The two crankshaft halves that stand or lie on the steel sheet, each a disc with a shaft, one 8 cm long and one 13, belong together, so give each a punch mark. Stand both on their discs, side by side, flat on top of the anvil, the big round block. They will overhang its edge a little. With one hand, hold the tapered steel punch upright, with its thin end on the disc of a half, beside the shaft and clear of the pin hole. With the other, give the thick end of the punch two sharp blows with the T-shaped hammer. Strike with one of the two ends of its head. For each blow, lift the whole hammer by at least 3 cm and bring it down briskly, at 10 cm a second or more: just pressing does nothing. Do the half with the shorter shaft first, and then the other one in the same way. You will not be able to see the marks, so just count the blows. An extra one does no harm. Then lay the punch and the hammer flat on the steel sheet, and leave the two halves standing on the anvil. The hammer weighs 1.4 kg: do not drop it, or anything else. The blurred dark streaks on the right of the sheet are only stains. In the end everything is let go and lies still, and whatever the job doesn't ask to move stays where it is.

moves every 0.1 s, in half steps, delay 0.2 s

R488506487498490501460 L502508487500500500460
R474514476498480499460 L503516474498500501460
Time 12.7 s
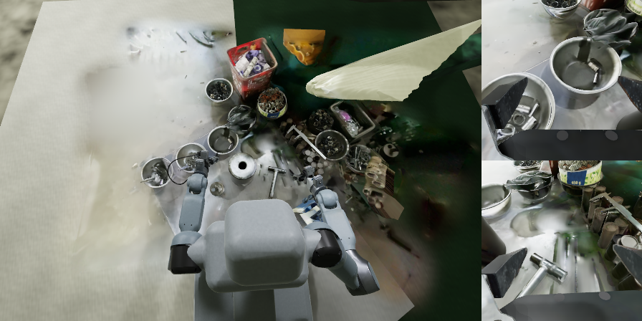C570 R584814358469556577593501537102e618746213 L451814381507558581600499492102e436771228

R464524462493472498469 L507526459497500503469e477488469
R455528452489466499488 L509526452497500505488e469484465
R455526451487462498500 L516530446495504505500
R455526452487462498500 L520528446
R454522457487464498500 L514526448
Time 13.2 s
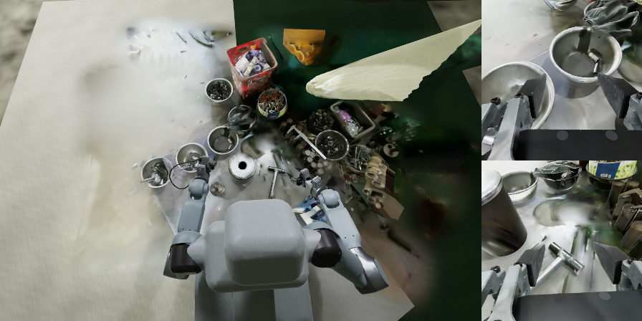C570 R575818350453560565582504557061e624742216 L452819372506559580600501492061e432769222

R452522457487464498500 L514530446497500503500
R452522456489466499500 L511532445e479480464
R452522456489466499500 L514530448e476478467
R451524454491470498500 L510534447496502501500
R452522457493474498500 L510536447
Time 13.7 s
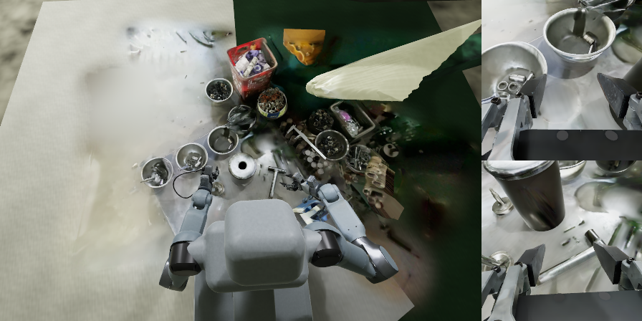C570 R561823338436567539560510579061e632737226 L455826360505561579600503492061e431765212

R451524452496476499500 L506534448
R453524453498478501500 L505538446498502499500
R457526450500482500500 L504542447
R455526451501486502500 L502540449
R454526449503488503500 L506542448
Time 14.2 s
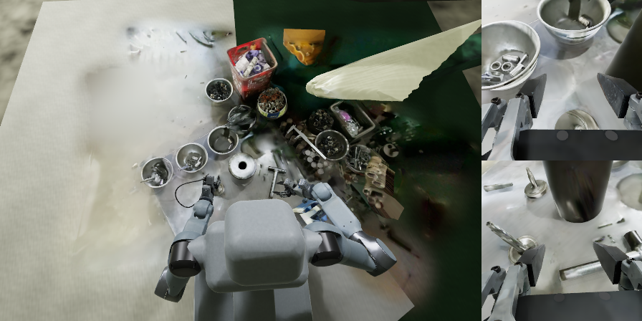C570 R549829326431569522541513590061e633738232 L457834347506562579600502490061e429761203

R453530445505490503500 L504542447496500499500
R456532442504492501500 L502544448
R454530442505494503500 L502542449
R457530444507496502500 L504544449496502499500
R459532445507496502500 L505544453
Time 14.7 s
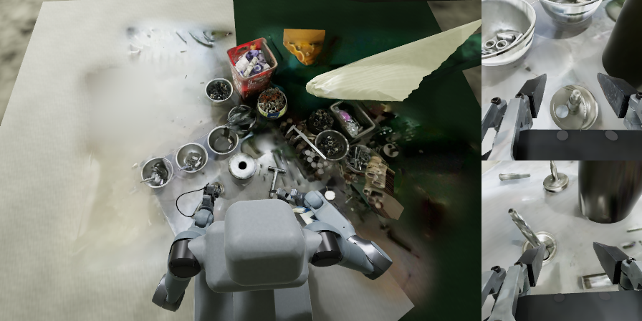C570 R539836314428567519533509594061e630741228 L457843336507562578600501490061e429757197

R473520462 L502528470
R479520471502498501500 L502522479
R482520474504498501500 L502516485
R479522469502498501500 L502518485498502499500
R485518475 L502514487
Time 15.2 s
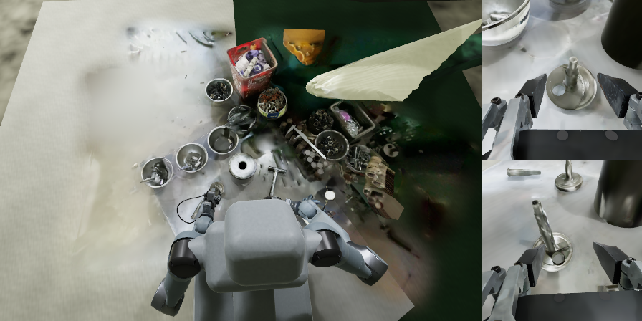C570 R531842305427565521530504595061e627743224 L458850328507564577599501490061e429755194

R489512482 L502508493
R490510486502498501500 L501506496
R491510490 L501504498
R492512488500498500500
R490512488500496500500
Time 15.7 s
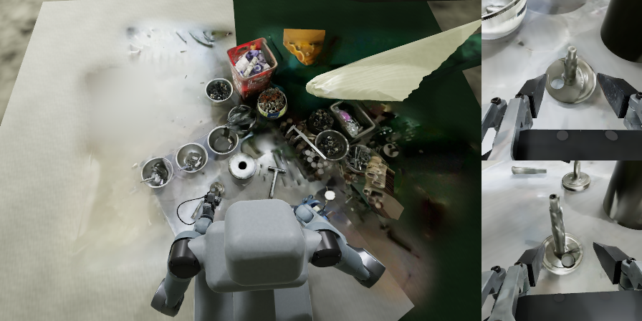C570 R528845301426564521529502596061e625744222 L458852326508564576599500489061e429755194

R489510491
R490508493502498499500
R495506495
R497502497
hold
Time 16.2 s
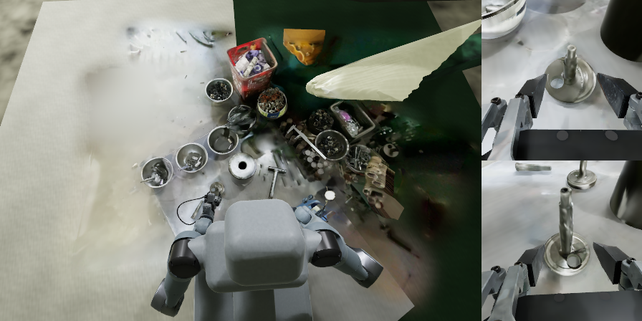C570 R526847299426564520527501596061e623746222 L458852326508564576599500489061e429755194

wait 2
R488510501 L501508510
R478520504 L502516520
R469528509 L504526534
R464534512 L505532540
R466532512 L502530537
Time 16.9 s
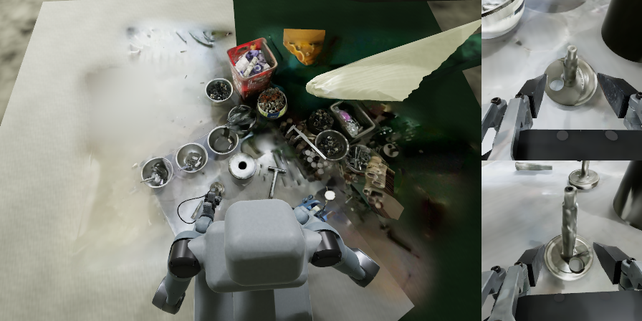C570 R522850299425563520527501596061e621748222 L458855328509564576599500489061e430757196

R472530510 L501526531
R481522507 L502518520
R487514506 L502512514
R497506503500500500460 L502506508500500500460
R501502502500500500460 L499500504500500500460e491500507
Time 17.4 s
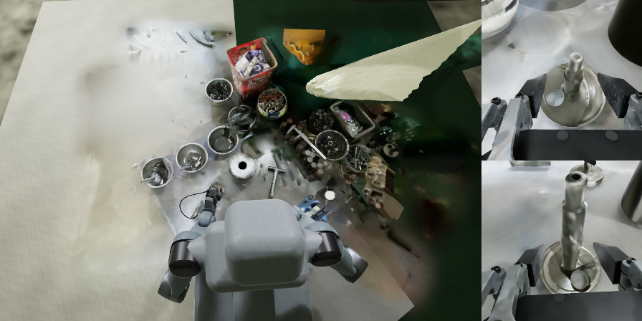C570 R515856301425563520527501596061e614755224 L459861336508564576599500489061e432762203

R501500502500500500460 L501498502500500500460e491500505
R501500502500500500470 L499498502500500500469
R500502500500500500480 L499498502500498500480
R500502500500500500480 L499498502500498500480
R500500500500500500480 L499498502500500500480
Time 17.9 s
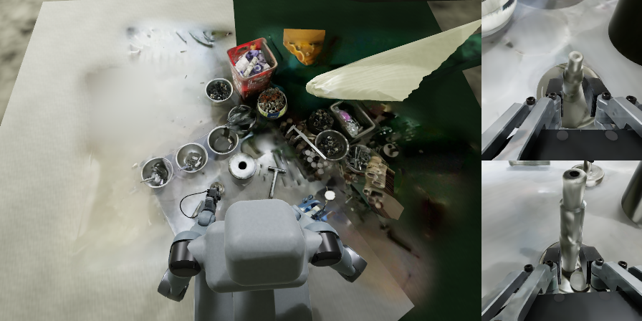C570 R515857302425563520527501596021e614755225 L459862336509565576599500489021e431762205

R500490500 L499488502
R500480500 L499476502
R500462500 L501458504
R493444506 L501442510
R488452510 L500454515506498500490
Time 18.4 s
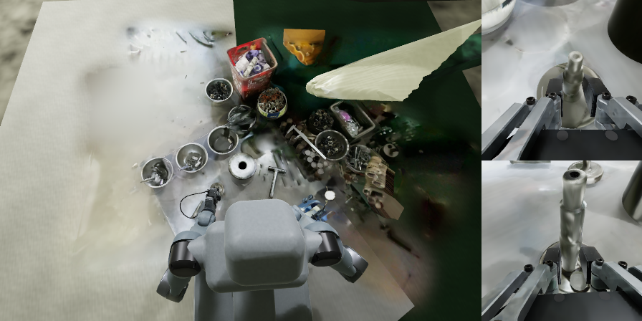C570 R516856301427565520527501596021e615754224 L459861335509566574599500489021e431762204

R486470510 L498474513
R491484507 L498488509
R493486506 L499486511
R491486507 L499486511
R491484507 L499486511
R493486506 L500490508
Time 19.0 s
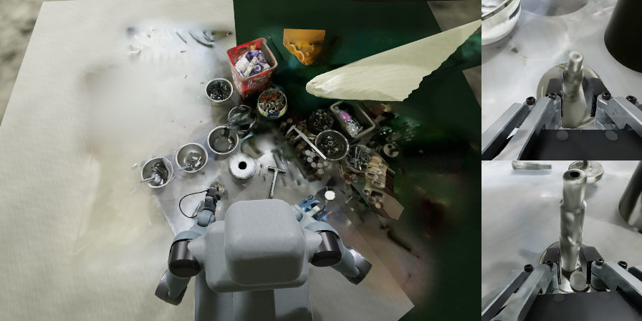C570 R516852301426565520527501596021e617752223 L459856335508566575599500489021e430760202

R495492504 L499494504
L501496502
L501496502
hold
hold
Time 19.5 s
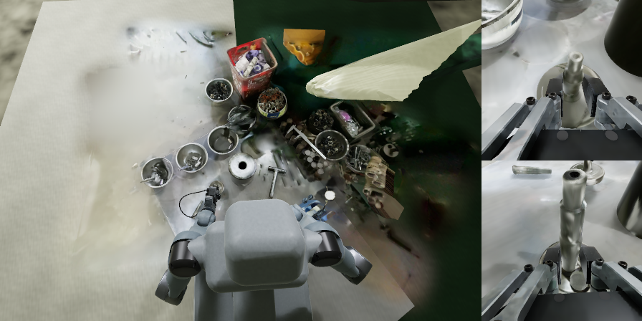C570 R515850302426564520527501596021e617752223 L459854336508565576599500490021e430760202

hold
R499474504498502501490 L501474502500508500490
R500450506498504499490 L499448502500516500490
R499424519498506499490 L496414514504524501490
R498410528493508498490 L498396521506530500490
R495404535493508496490 L501390531506532500490
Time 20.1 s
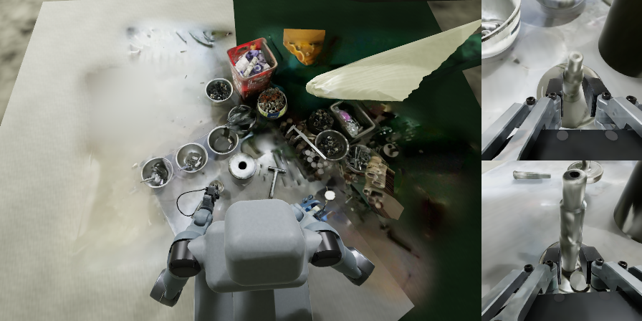C570 R515844302427565520529503596021e619750223 L459848336514565575598500482021e424757202

R495402539495508497490 L500392535507532502490
R496404543493508498490 L502394543509532502490
R497406547495508497490 L504394549509532502490
R497406555497508497490 L513402554507534502490
R498408557497508497490 L521408559505534503490
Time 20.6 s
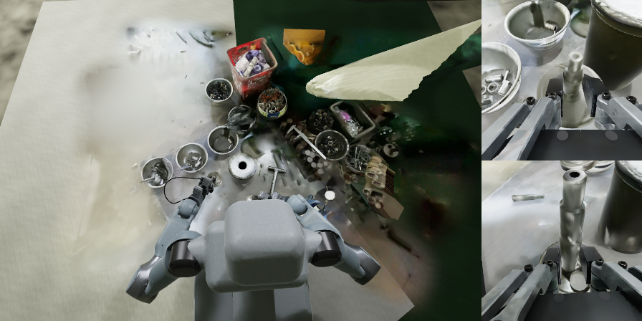C570 R515822310430569520537510593021e623747225 L460822343535562571589503454021e405748208

R498420559499508498490 L524430554504528501490
R498430557502508499490 L525450545502524501490
R501452541501506498490 L521474529498516501490
R505462540505502495490 L524476535498518501490
R501460548504504499490e530456575 L536476540496522501490
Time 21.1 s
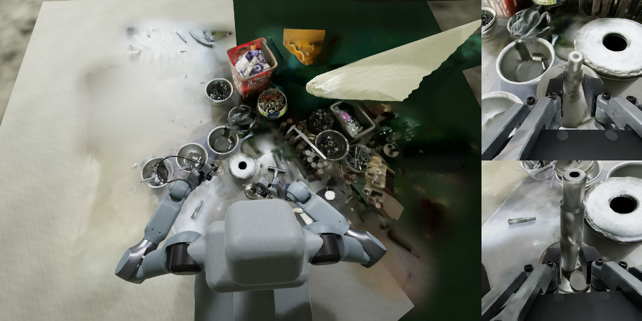C570 R514802323433570524545513589021e630743241 L467805355551560561573506432021e394745225

R503462560508506500490 L542476546496524501490
R502472564512508499490 L544480546498522501490
R497488563511510501490 L551490541496522499490
R498498565513510502490e494502531 L553496539494522500490e510502593
R496512566513510502490e493502533 L554502537494522500490e514500592
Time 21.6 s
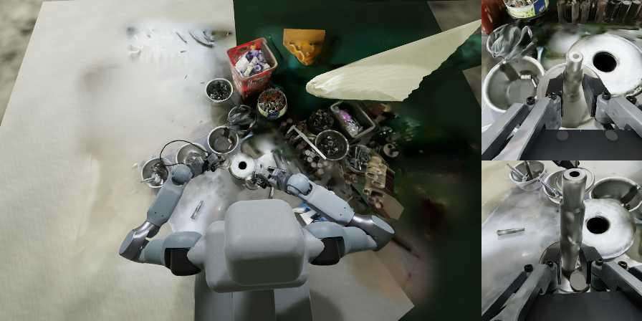C570 R514794335434569531549509587021e636736255 L478800363562562547558505418021e394747243

R495522562513508501490 L552508531494522500490
R496518538506506500490 L533506520496512499490
R494518529504506499490 L525510514498510501490
R490520532504506499490e489506528 L526516509498514501490
R490522532504506499490e493502533 L533516507496514499490
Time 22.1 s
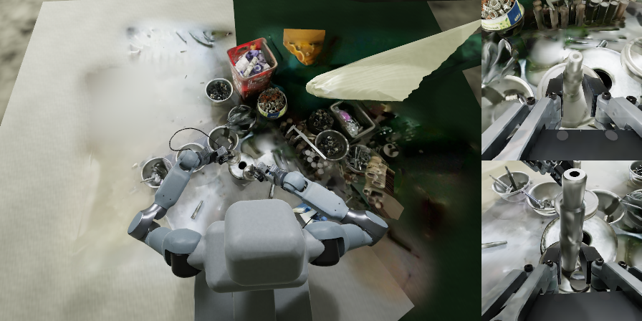C570 R511796346435564540555503584021e633739260 L490801369569564533542502409021e399748261

R497516526 L521510507496508499490
R499514517 L508512506
R498512513 L505514503499502498490
R502512514e503490518 L504516501498504499490
R504510513e506486521 L504514501
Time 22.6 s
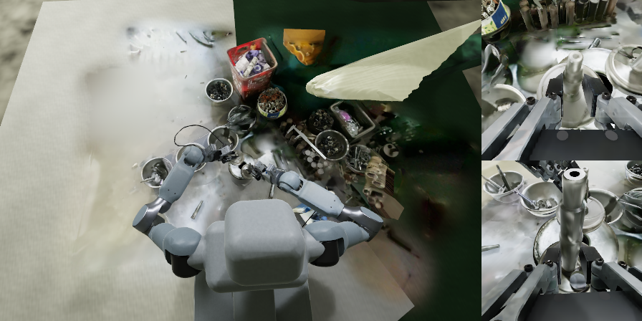C570 R509801350436564543557502582021e631741264 L496804369571565527534501406021e402749267

R506510513 L503510503
R506512513 L501510504
R505510511 L499510504
R503504512 L499508502
R503502510e503492512
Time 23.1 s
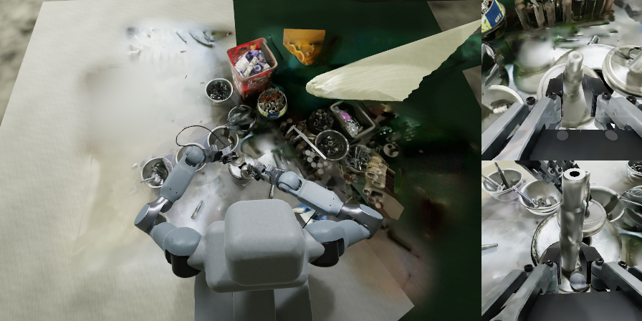C570 R509804350436564543557502582021e631740266 L497808369572565525532501405021e403750268

R503502510e503492512
R507502509
R507502510
R507502510
R507502510
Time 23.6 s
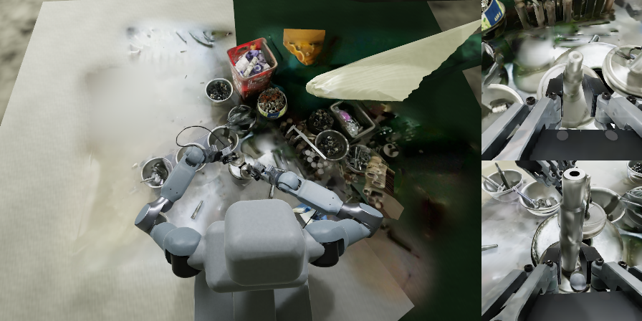C570 R508804350436563543557502582021e631739268 L497809369572565525532500405021e403750268

R506500507
R505500505
R503500503
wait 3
R502500499500502500526 L500498500500502500526
R500500500500502500526 L500498500500502500526
R499504496500500500522 L498504501501500502522
